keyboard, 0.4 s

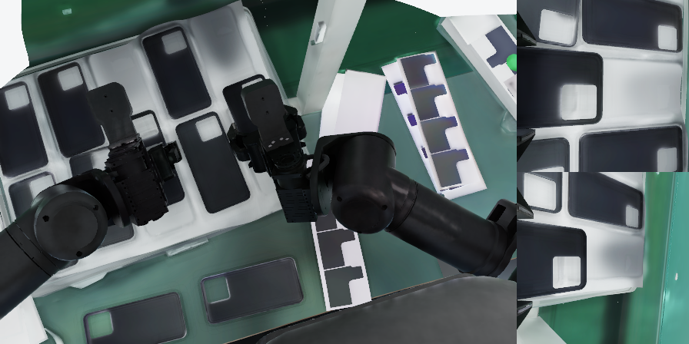R 1 775 271, -23 70 68, 93 -4 36, 79. L -189 776 203, -17 90 39, 93 1 37, 79. Camera 865, 0 97 23, 100 0 0

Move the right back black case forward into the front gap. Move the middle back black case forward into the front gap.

R> d9 f26 s18 x14 L> d9 f23 s23 e1 x13
